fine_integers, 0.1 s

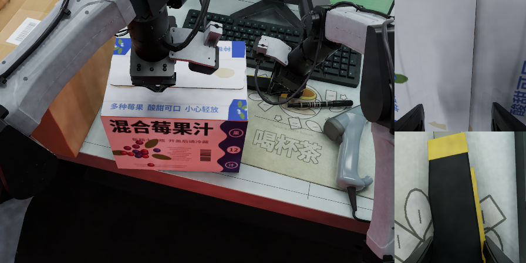R 474 -221 16, 15 42 -90, 94 -34 0, 39. L 345 29 226, 25 -3 -97, -96 7 -25, 56. Camera -121 -6 751, 54 -3 -84, -6 -100 0
47444,-22063,1608,-23165,-16275,-5438,3889,34461,2916,22551,-20128,21716,-2915,5579

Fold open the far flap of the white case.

47390,-21757,1204,-22936,-16186,-5377,0,35208,2140,20349,-19956,22189,-2371,5423
